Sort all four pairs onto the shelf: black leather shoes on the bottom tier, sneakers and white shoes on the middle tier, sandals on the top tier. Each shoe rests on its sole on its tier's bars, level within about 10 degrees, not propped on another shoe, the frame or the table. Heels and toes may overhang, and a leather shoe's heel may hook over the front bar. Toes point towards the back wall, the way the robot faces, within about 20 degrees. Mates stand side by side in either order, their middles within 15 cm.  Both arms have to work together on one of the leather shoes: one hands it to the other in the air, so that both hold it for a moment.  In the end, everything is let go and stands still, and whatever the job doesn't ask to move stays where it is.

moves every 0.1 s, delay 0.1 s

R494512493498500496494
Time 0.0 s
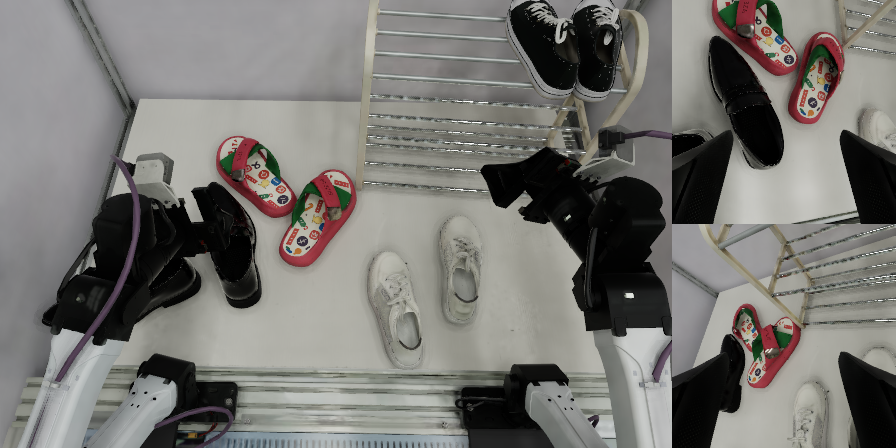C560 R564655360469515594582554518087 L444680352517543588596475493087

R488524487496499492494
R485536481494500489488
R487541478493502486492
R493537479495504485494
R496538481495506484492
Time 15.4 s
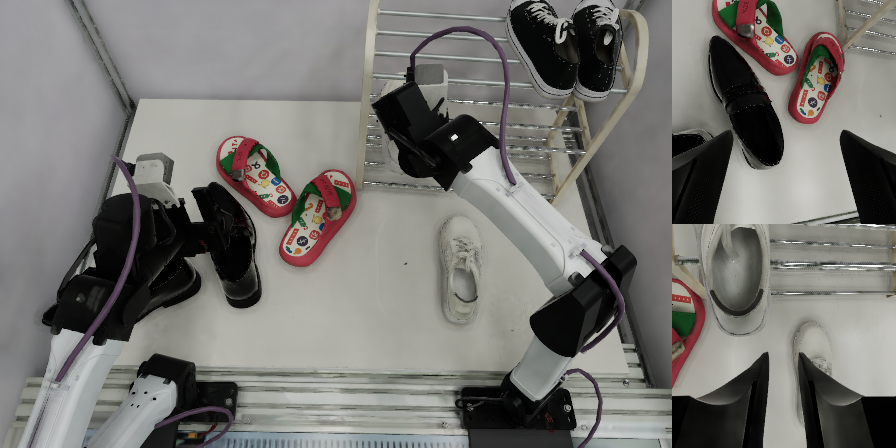C560 R539676383520561577598482489022 L444680352517543588596475493087

R501513486505497511500
R503518484503496510500
R503517481504495511500
R500516482505494512500
R501522480503494512500
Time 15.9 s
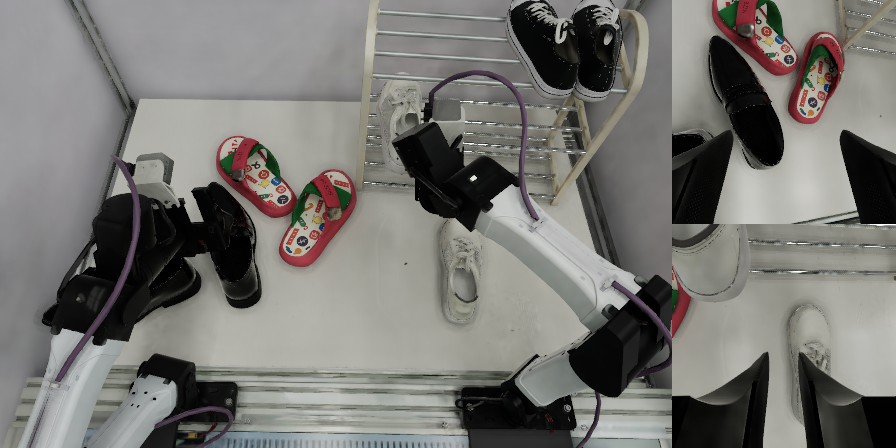C560 R545686375516561578599486490022 L444680352517543588596475493087

R501523479503494512505
R501522480503494512505
R503525479503494512500
R499516487503494510500
R499516487503494511500
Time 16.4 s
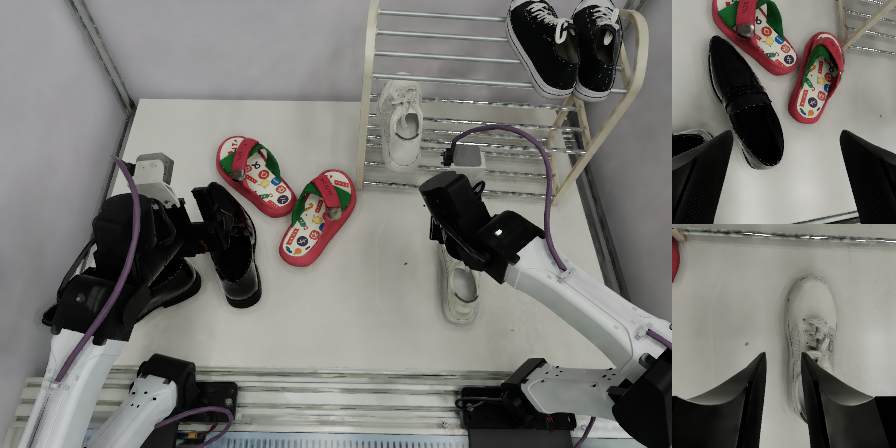C560 R551698363508562578600494495026 L444680352517543588596475493087

R499518486502494510500
R503527479501493510500
R501519484501494508500
R500517486502494509500
R498515488502494508500
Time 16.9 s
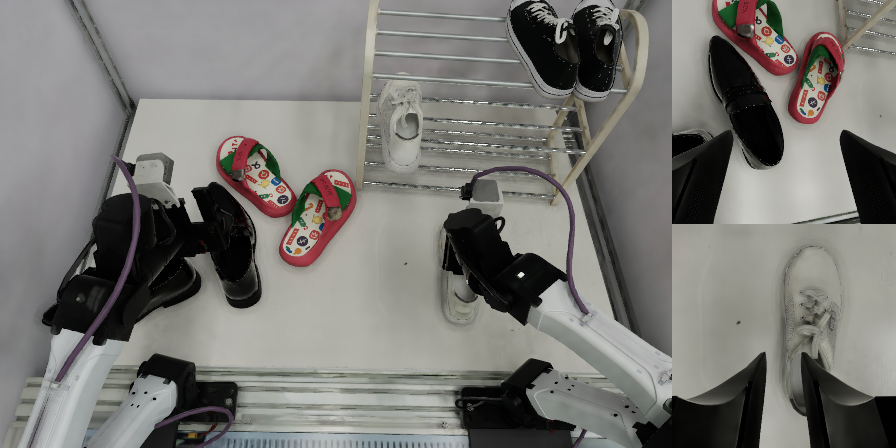C560 R556707355500561579600502498026 L444680352517543588596475493087

R500519486501494507500
R499516487500494507500
R497511491501494506500
R496509494500494505500
R495508495500494504500
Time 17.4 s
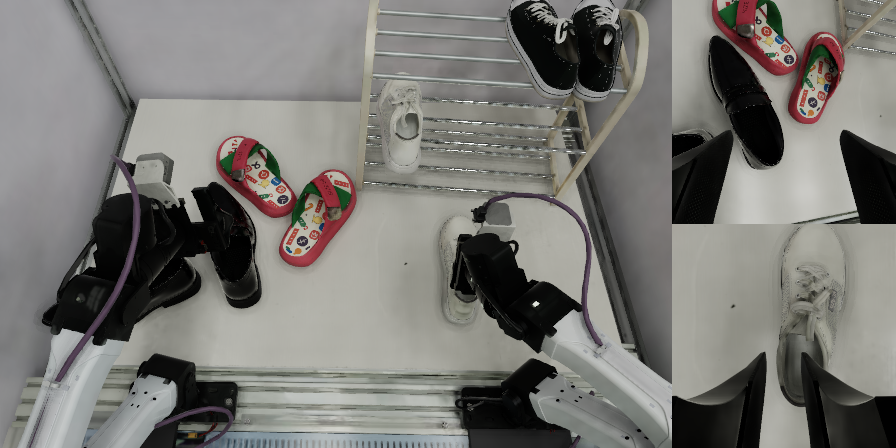C560 R559714349495560580600508500026 L444680352517543588596475493087

R495506496500495504500
R495506496500495503500
R495505496500495503500
R495505496500495503500
R495505497500495503500
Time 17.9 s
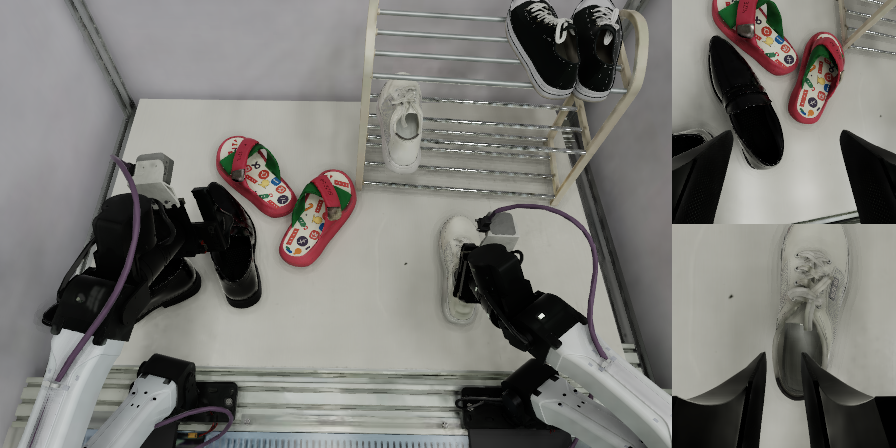C560 R560717346492560579599511502026 L444680352517543588596475493087

R495503498500496502500
R494502500500496501500
R493500501500496501500
R493500502500496501500
R493500502500496501500
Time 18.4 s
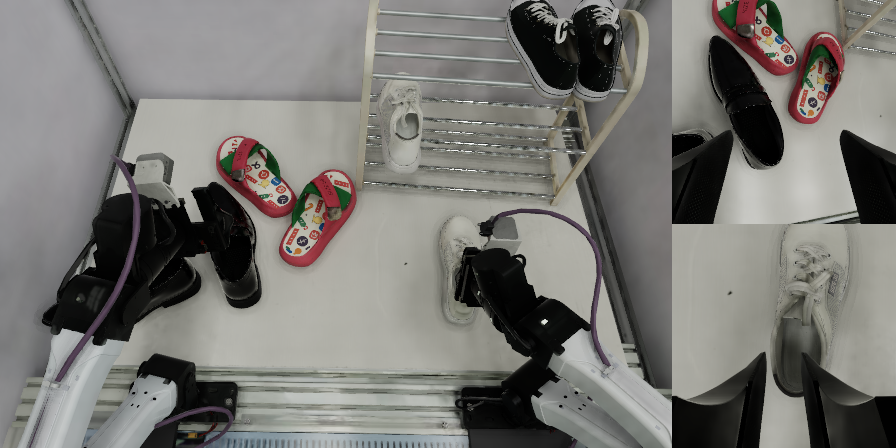C560 R561717345491560580599512502026 L444680352517543588596475493087

R493500501500496501500
R494499501500496501500
R495499501500497501500
R497500501
hold
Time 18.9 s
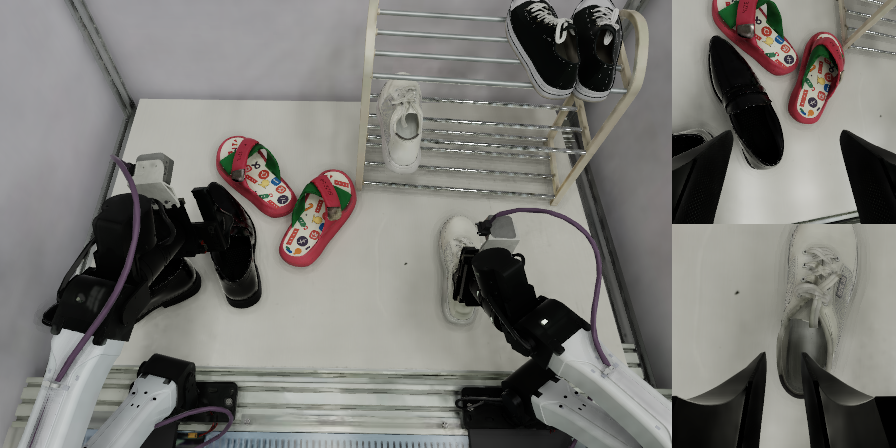C560 R559717345488559580599513506026 L444680352517543588596475493087

hold
hold
hold
hold
hold
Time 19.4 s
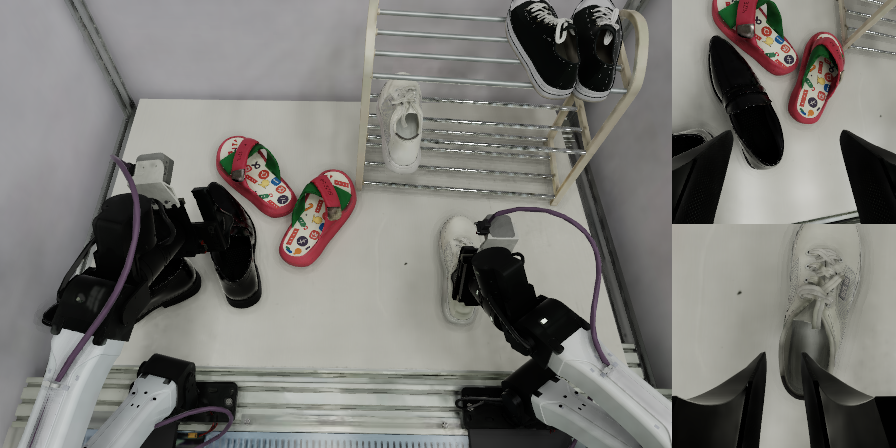C560 R559717346487559579599513506026 L444680352517543588596475493087

R499513506500501500500 L489501499498496502500
R498525513500502500500 L478501499496493503500
R496533515 L464502497494489506500
R494530515 L456501495492487508500
R492512514505500503500 L468500495493492507500
R491505512507499504500 L470502494492493507500
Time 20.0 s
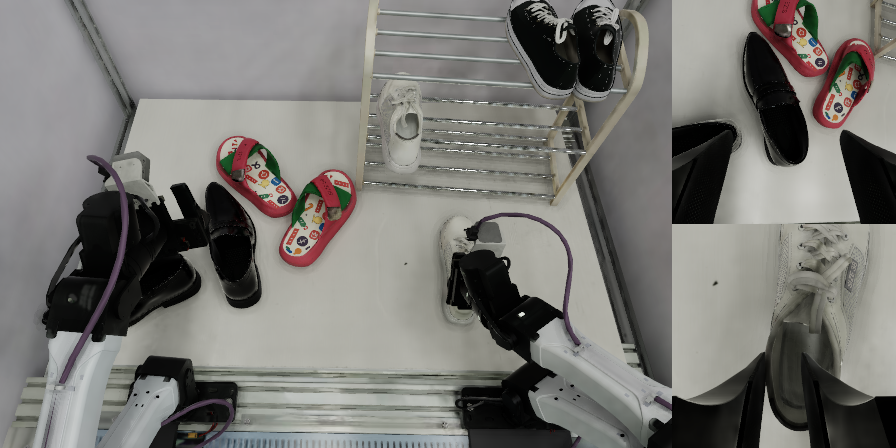C560 R559730348491565576599509503026 L432681351502548588597479510087

R490502510507499504500 L468503493490492507500
R492504506505499503500 L471502493492493506500
R494502504503499502500 L466501493492491507500
R496500502 L465502493491491507500
R497500500 L470500494492493506500
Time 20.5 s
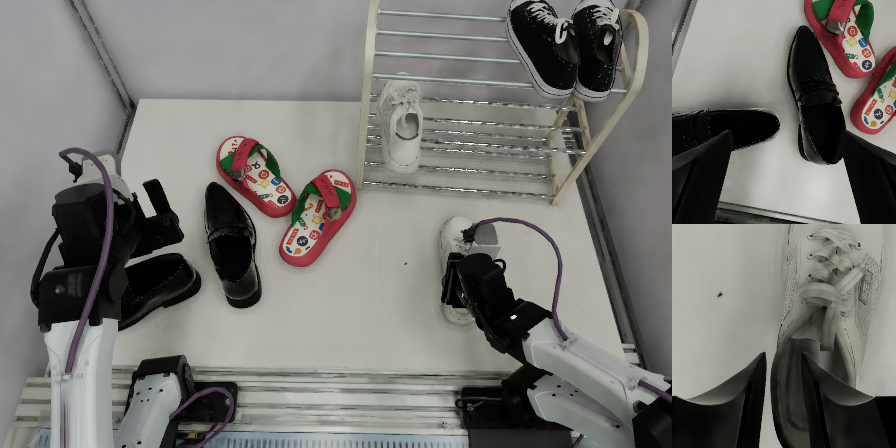C560 R558733350489560579599512504026 L419682349485555582596488526087

R498499500 L478499496494496505500
R498499500 L489499497495499504500
R498499499 L493498497497500503500
R498499499 L492496498498499503500
R498499499500500500474 L490497498498498503500
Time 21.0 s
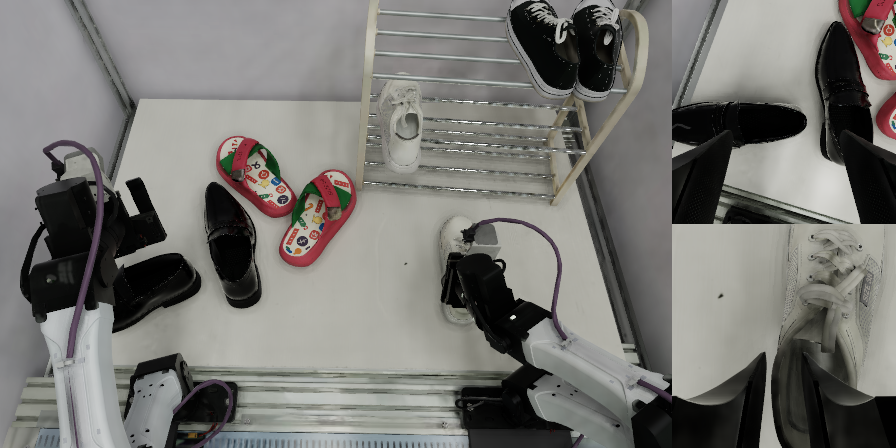C560 R557733350489560579599513504026 L411682347477560577594494533087

R499499500500500500474 L489497498497498503500
R500499500500500500484 L489497498497498503500
R499500500500500500494 L489496498497498503500
R500485499501500500494 L489497498498498503500
R500471498502500500494 L489497497498497503500
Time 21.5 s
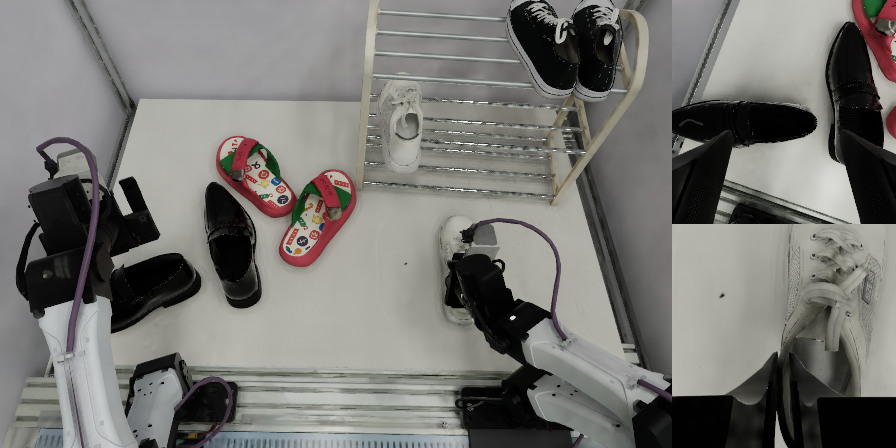C560 R557733350489560580599512505007 L408683347474561575593496536087

R499457498503500500494 L491496498498498502500
R496445501505499501494 L493496498498498502500
R496438505507500501494 L494496499
R499451505506502501494 L495497498
R499454505505502500494 L495497498
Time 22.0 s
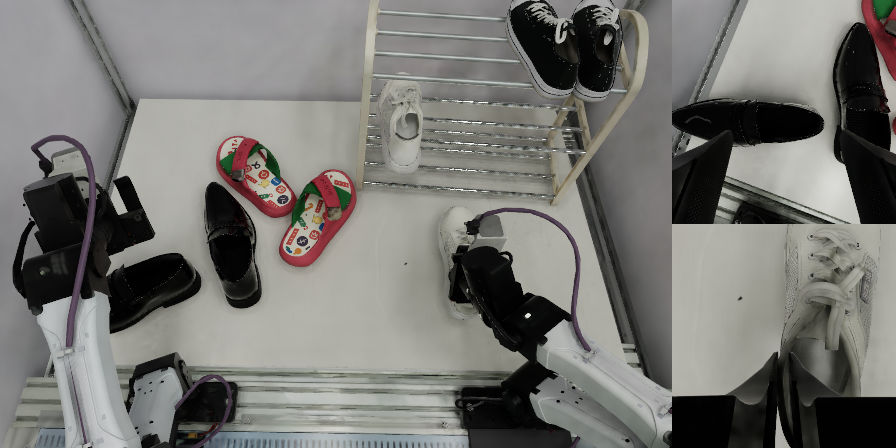C560 R556720349486558580599513507006 L406683347471562573592498538087

R498454507505503499494 L494496498
R496444510506504499494 L495496498499499502500
R496449512508504500494 L496496499
R495449514508505501494 L497496499
R495451515507505500494 L496496499499499502500
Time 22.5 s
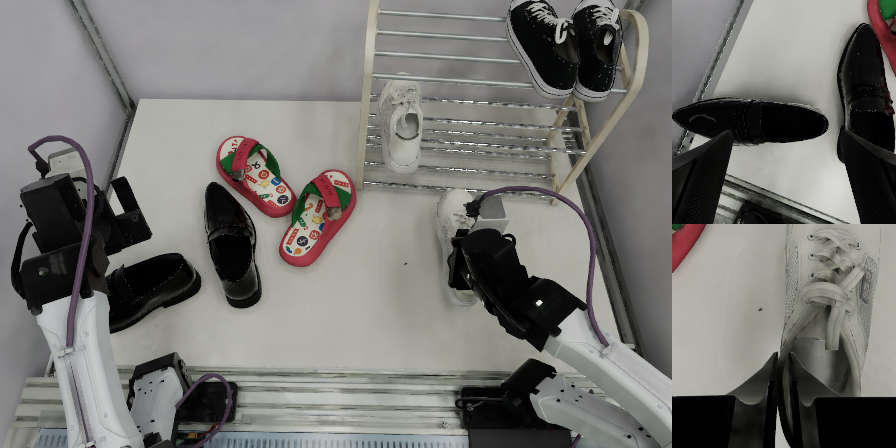C560 R553707350485557581599512510006 L405683346470562572592499539087

R492446517506505500494 L495496499
R493451516507505501494 L495496499
R494451515508505502494 L495496499
R496456513507505501494 L495496499499499502500
R496456513506505500494 L495496499
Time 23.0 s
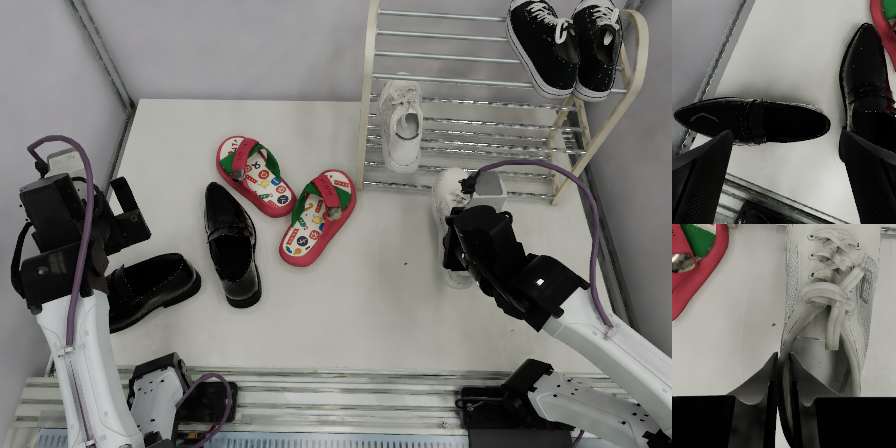C560 R549695353486556582599511509006 L404683346469562572592499540087

R496457514507505501494 L495495500
R498462512507505501494 L495495499
R500467510507505501494 L496495499499499502500
R500469509506505501494 L496495499
R500470509506505501494 L496495499
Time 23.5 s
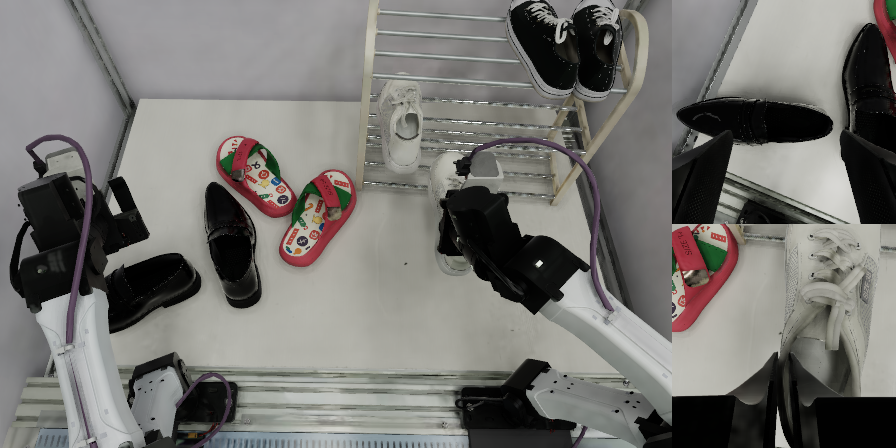C560 R545686356487555582599510509006 L403683346468562571591500541087

R501470509507505502494 L496496499
R501471509507504502494 L497497499
R502472509507504502494 L497498499
R501472509507504502494 L497498499499499501500
R502474508507504502494 L497498499
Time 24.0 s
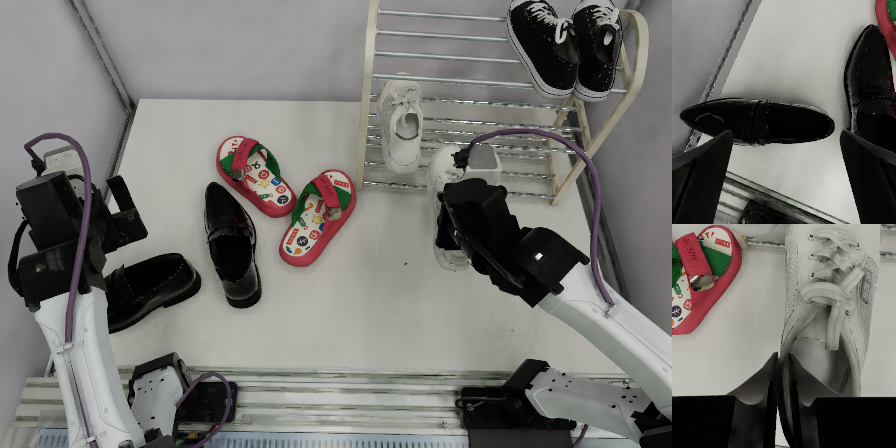C560 R544683357487555583599510509006 L403682346468562571591501541087

R503477507506504502494 L498498499
R503478507506504502494
R503478507506504502494
R503478507507504502494
R503478507507504502494
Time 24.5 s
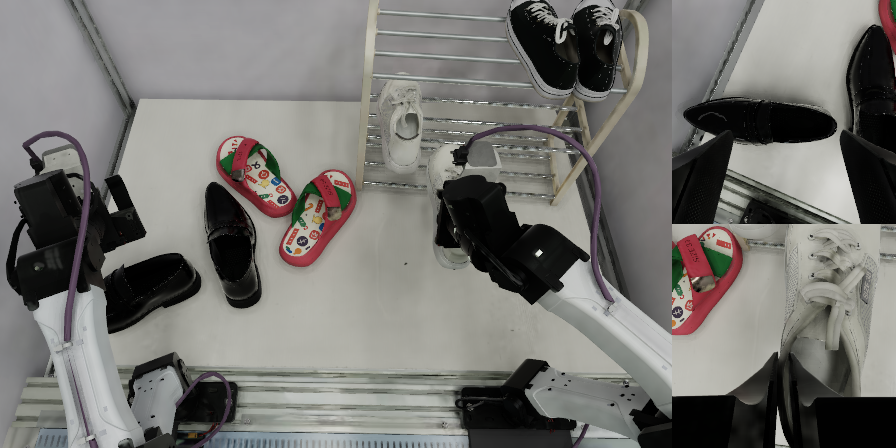C560 R544682357487555583599510509006 L402682346467563571591502541087

R503481507506504502494
R502486505505503502494
R501493503503502501494
R500497502
R498498501
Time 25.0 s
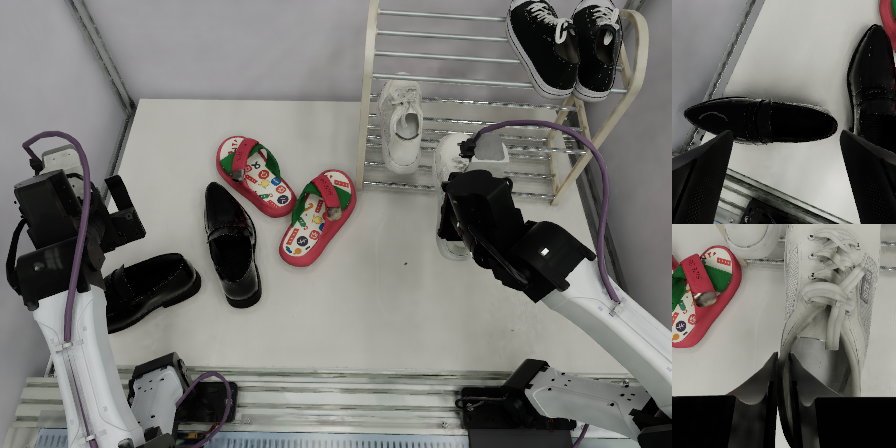C560 R545678358490551585599510506006 L402682346467563570591502542087

R498498501
R498498501
hold
hold
hold
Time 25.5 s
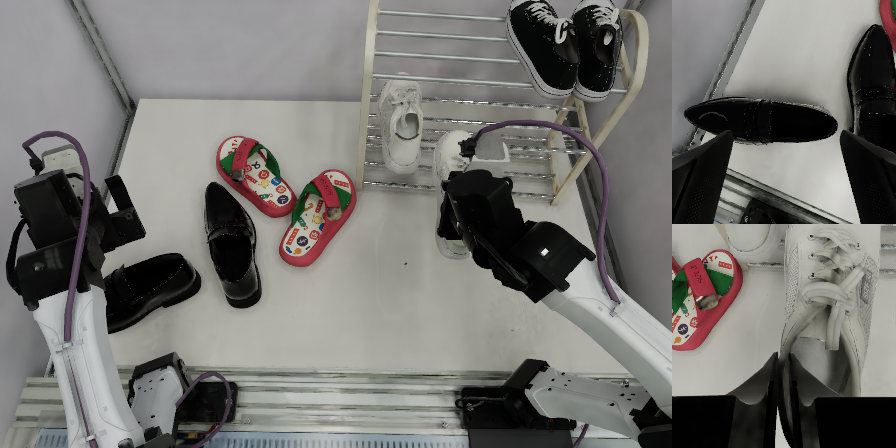C560 R545677359490550586599511505006 L402682346466563570591502542087

hold
R495497514501499500494
R491494528501499499494
R488492537502499499494
R490495544501498498494
R494497544501496498494
R497497544500495499494
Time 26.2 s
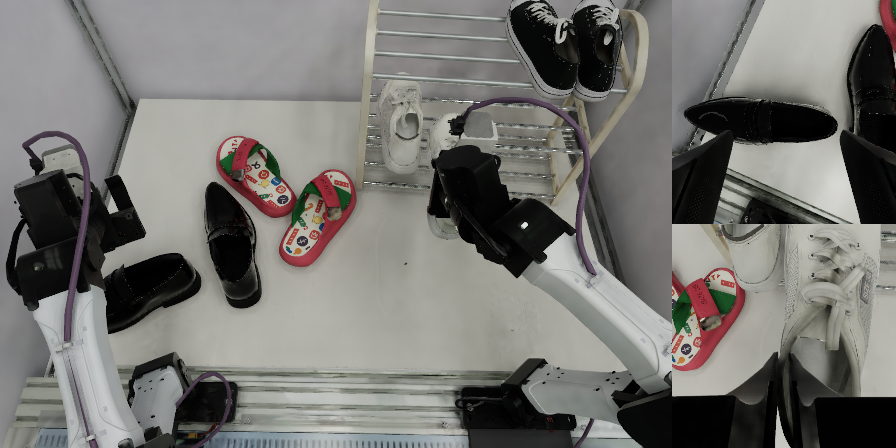C560 R542676369492549587599510503006 L402682346466563570591502542087

R499499545499495499494
R499501545497494498494
R499503540497494498494
R500506539495495498494
R502508538494496498494
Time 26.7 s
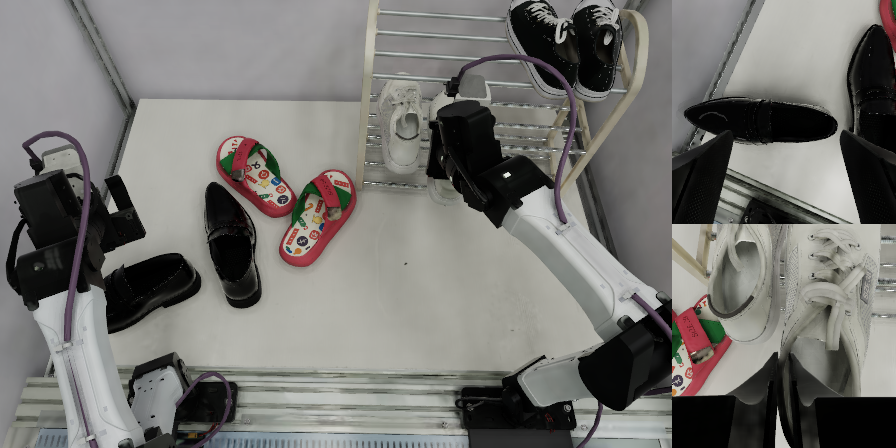C560 R543677387494552585600508502006 L402682346466563570591502542087

R503507535494497498494
R504509530494497498494
R504511523494497498494
R504509518495497499494
R503507516496497499494
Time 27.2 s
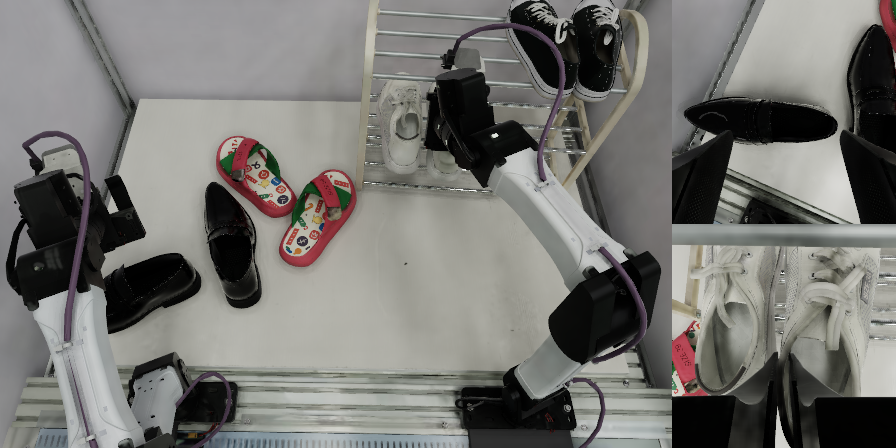C560 R544678402496554584600508500006 L402682346466563570591502542087

R503506510496497499494
R502508506496497499494
R502511503495497499494
R503513503495497499494
R503514504494498499494
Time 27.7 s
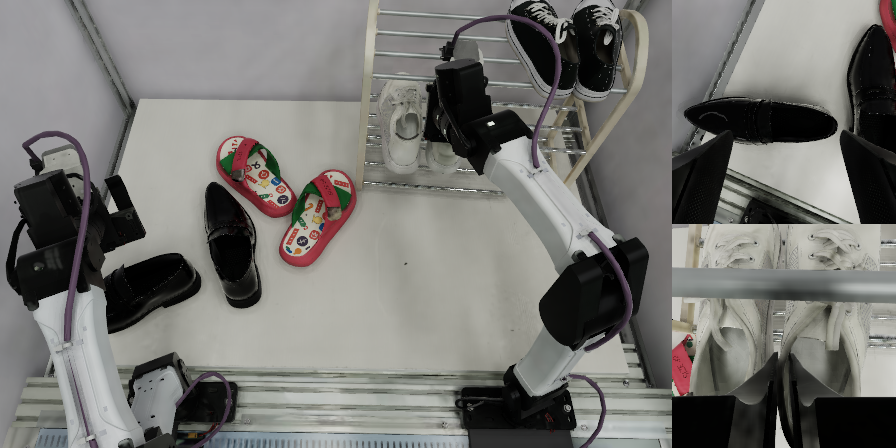C560 R545679406496555583600508499006 L402682346466563570591502542087

R503513504495498500494
R503512504495498500494
R503510501496497500494
R502507500496497500494
R502505499497497500494
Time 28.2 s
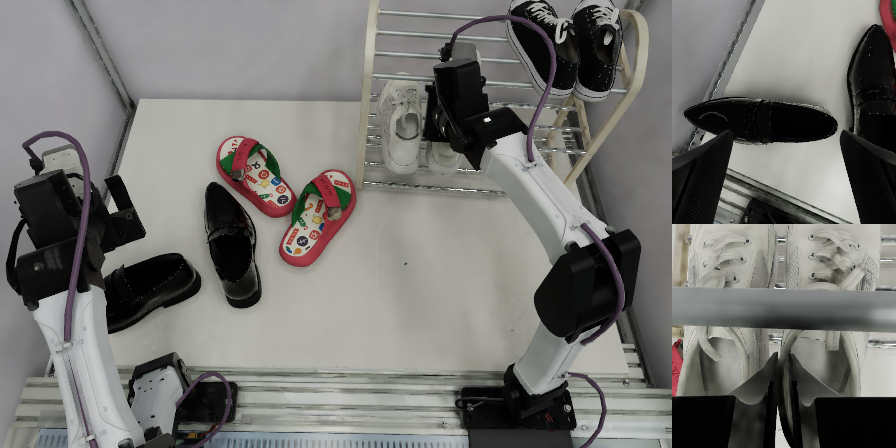C560 R545682408497558582600507498006 L402682346466563570591502542087

R501504499497497500494
R501505498497497500494
R501505498497497500494
R501505498497498500494
R501504498497498499494
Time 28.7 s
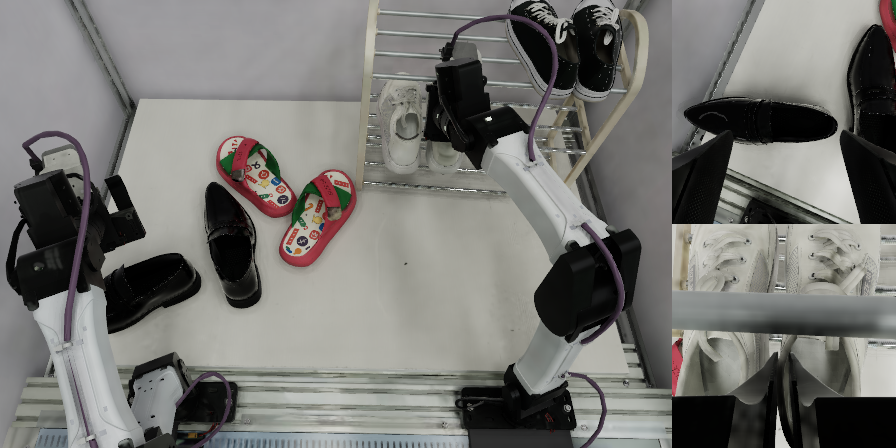C560 R545683408496558581600508499006 L402682346466563570591502542087

R500503499
hold
hold
hold
hold
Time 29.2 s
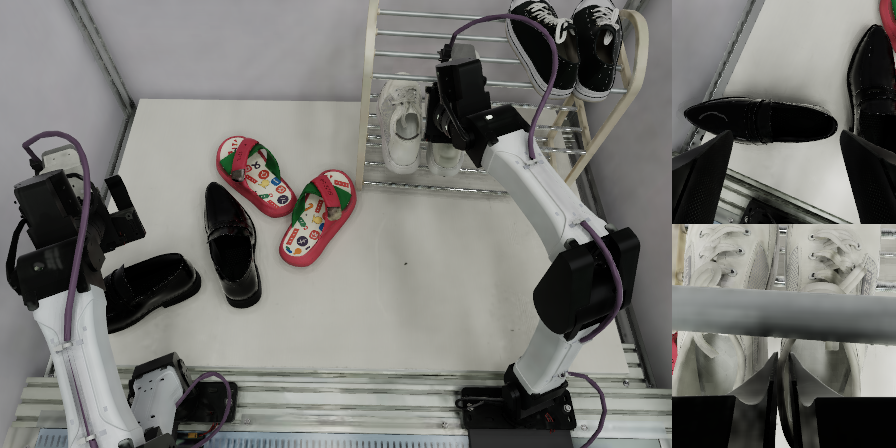C560 R545684408495561579600507501006 L402682346466563570591502542087

hold
R501499500501501500516
R501499500501501500516
R501499500501501500514
R502502498
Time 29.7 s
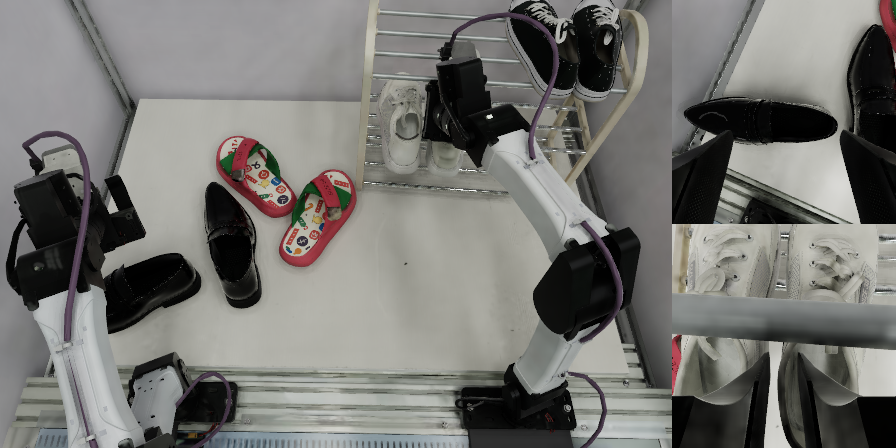C560 R545683409494559580600508501021 L402682346466563570591502542087

R502504497
R502504497
R502505497
R500491490
R498477484498499500500
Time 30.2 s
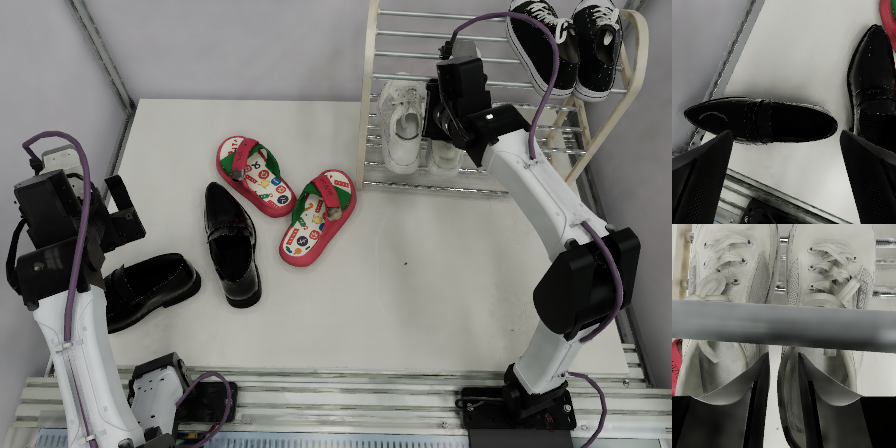C560 R545682409495559581600508501021 L402682346466563570591502542087

R499466465
R500457448
R491468440498498500500
R480479441497497501500
R474496449495497501500
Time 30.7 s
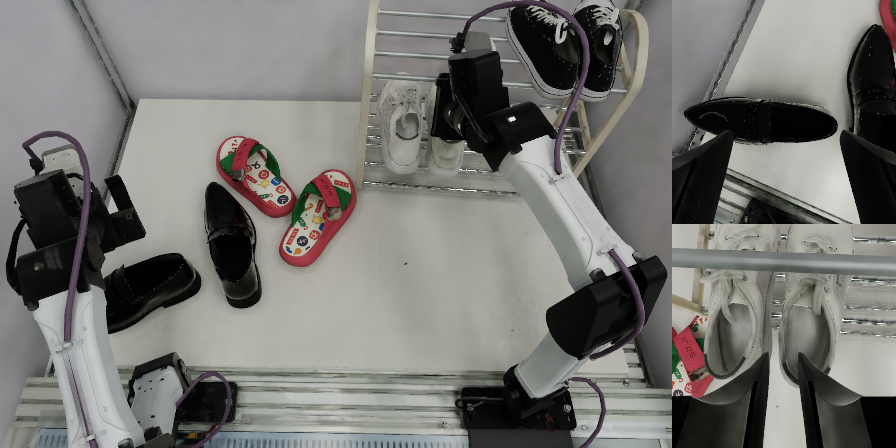C560 R545668397494556583600508502021 L402682346466563570591502542087

R468516462493496500500
R464527470492496499500
R460528475493496499500
R469521481494497500500
R469520483495498500500
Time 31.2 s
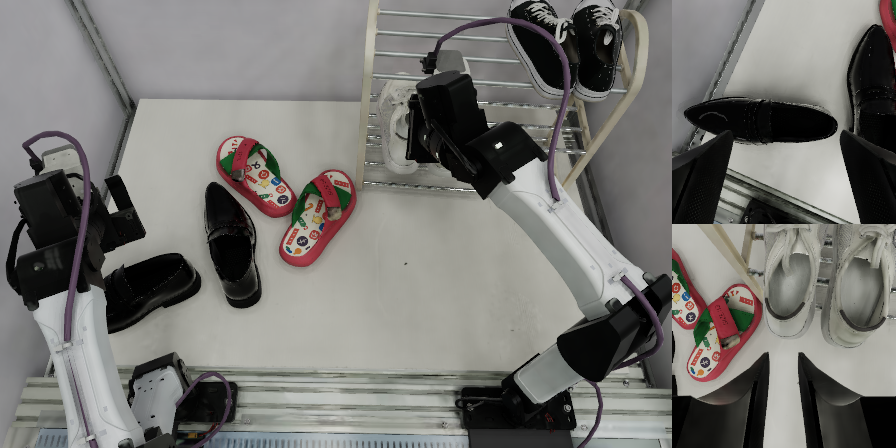C560 R532667384486556581599509511021 L402682346466563570591502542087

R467523484495498500500
R460526482495496499500
R464527485494496499500
R464528487494497499500
R464526488495497499500
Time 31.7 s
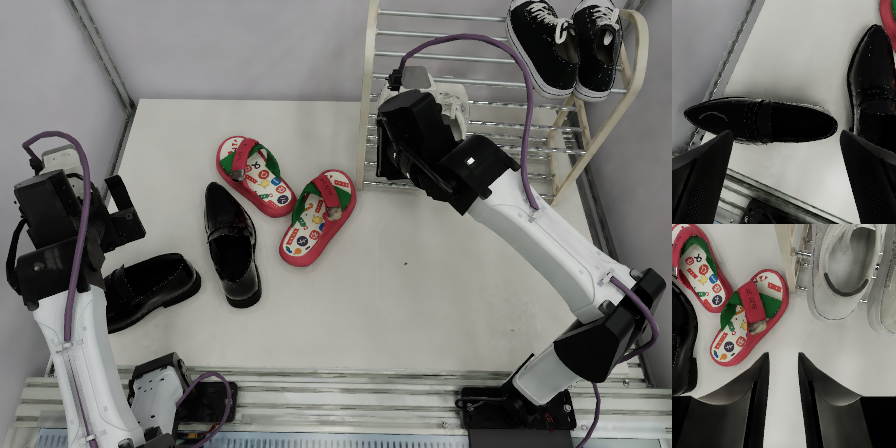C560 R519669378480557579598511517021 L402682346466563570591502542087

R457525485496496500500
R462520486497496500500
R462519487498497501500
R462518488499497502500
R456520486499496502500
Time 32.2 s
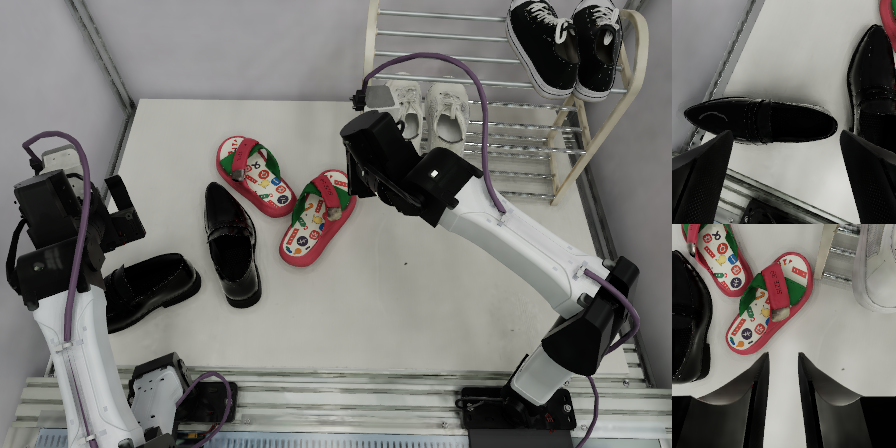C560 R507675372475560576597511523021 L402682346466563570591502542087

R462518488498497502500
R463522489498497501500
R462522489498497502500
R456522486499496502500
R462519488499497502500
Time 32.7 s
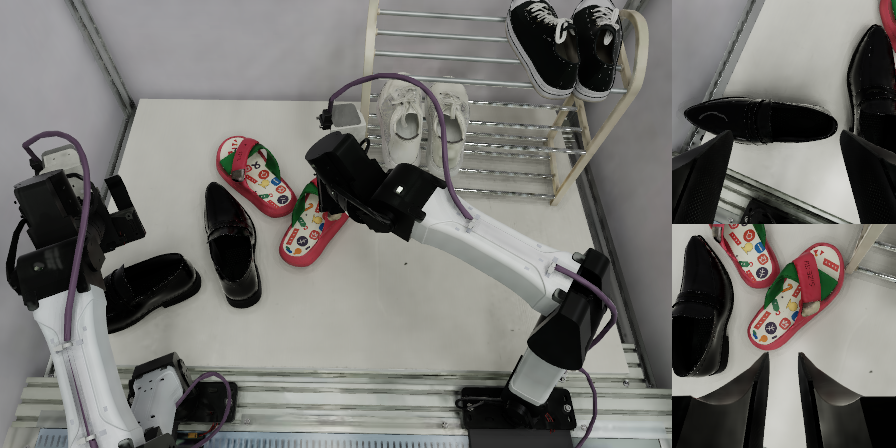C560 R494681367470560574595512529021 L402682346466563570591502542087

R463521488499497502500
R463522489499497502500
R458524487500496503500
R464522488499497502500
R463524487499497502506
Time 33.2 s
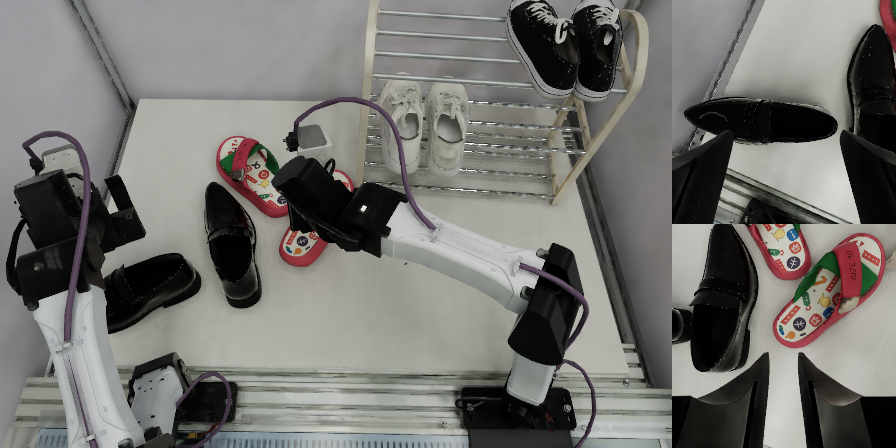C560 R482688363465560572593513535021 L402682346466563570591502542087

R463524487499497502506
R458526485500496503505
R464522487499496502500
R463523486499496502500
R462523487499497503500
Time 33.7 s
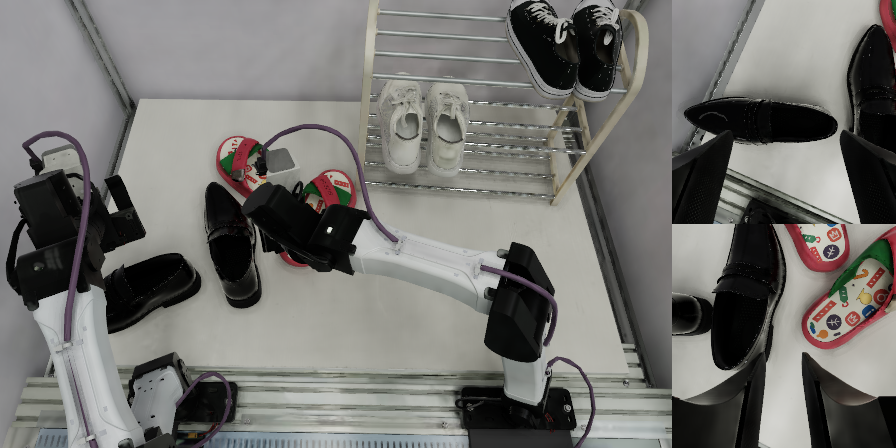C560 R470696358460560569591514540027 L402682346466563570591502542087

R457525484499496504500
R464523484499496502500
R465524484499496502500
R468520487499497502500
R468518488499497503500
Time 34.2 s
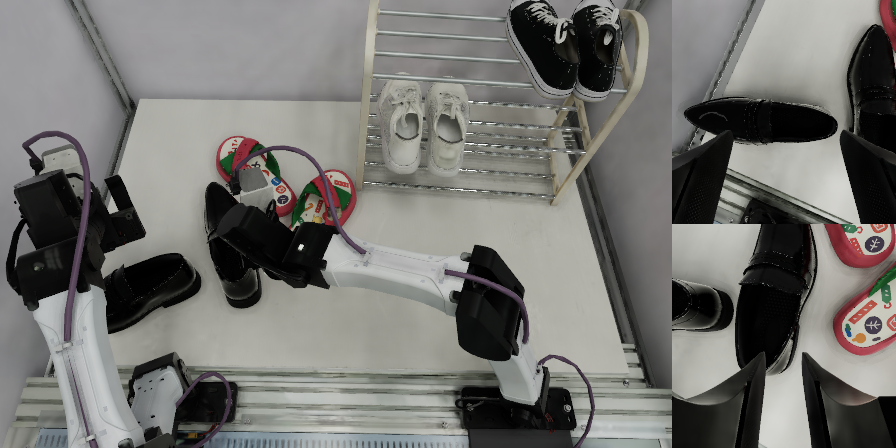C560 R459703354456560567588515545027 L402682346466563570591502542087

R470520487499497502500
R475520487499497501500
R478517488499497501505
R481514489499498501505
R483512490
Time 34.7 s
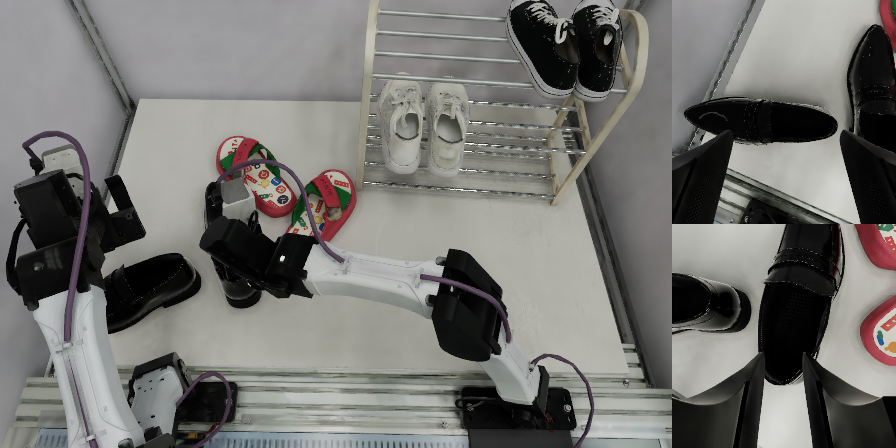C560 R451708351452559566586517548030 L402682346466563570591502542087

R484512490
R485514490498498500500
R486515490
R487515490
R489514491
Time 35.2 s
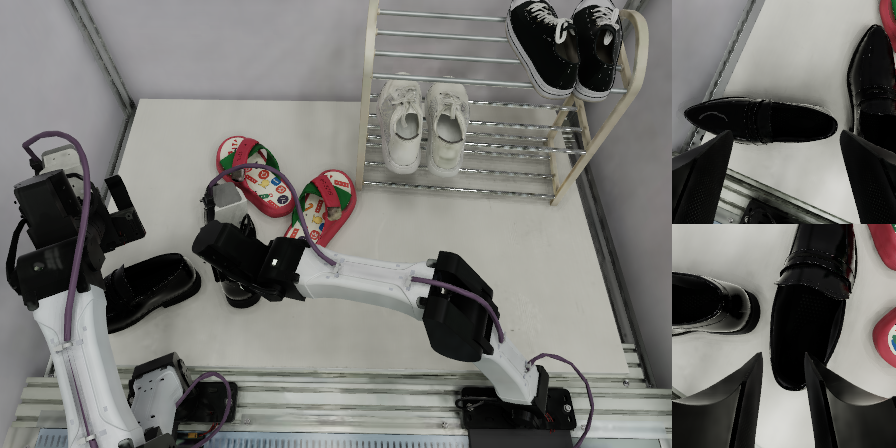C560 R448709351451558565586517549032 L402682346466563570591502542087

R491512491
R493511491
R493510492
R493510492
R493510492
R494510492
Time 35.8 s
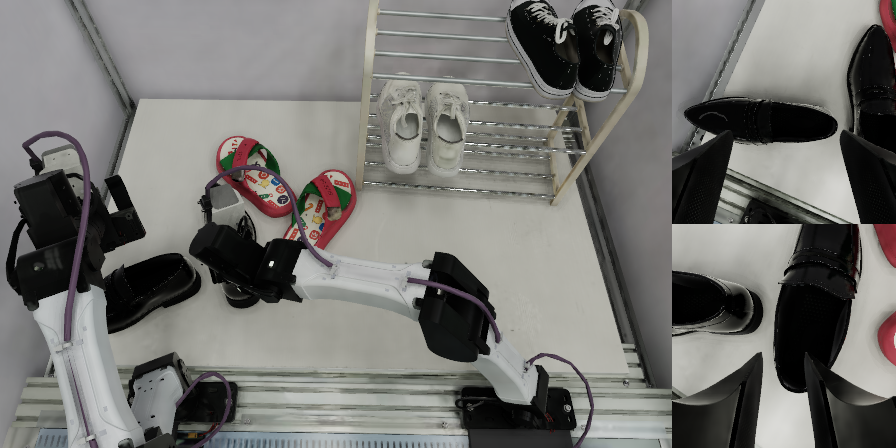C560 R446710350451558565585518549032 L402682346466563570591502542087

R496508494
R498503497
R500499500
R501498501
R501499501
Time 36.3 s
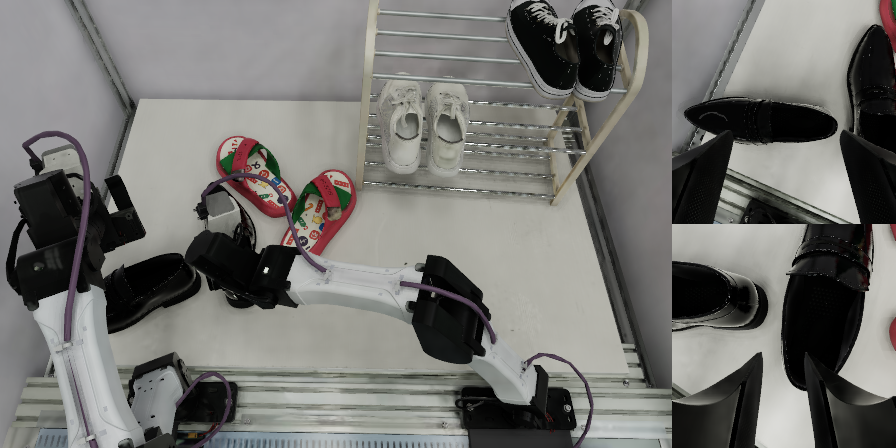C560 R445712348451559564585518549032 L402682346466563570591502542087

R501499501
R501499501
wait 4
R496510509500501500500
R492521517500502499500
R489528520500503498500
R490535522499503497500
R493533520499503497500
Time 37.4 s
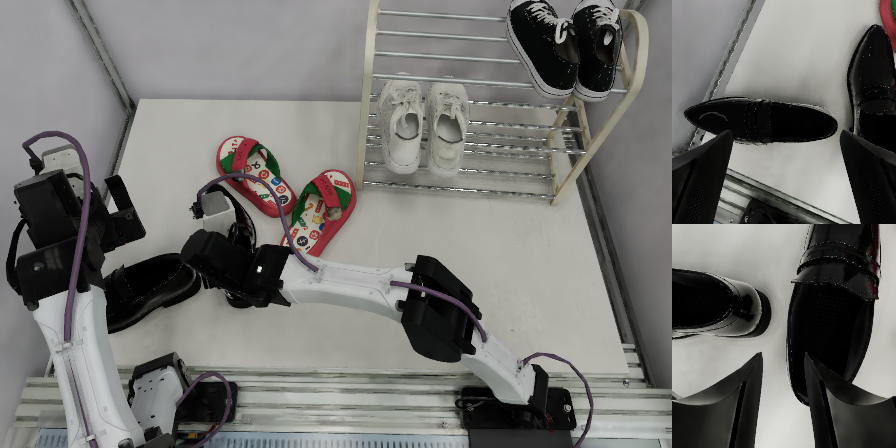C560 R442716350451559564586518548032 L402682346466563570591502542087

R494526517499502498500
R494518513
R495514510500501499500
R497514508
R499514506
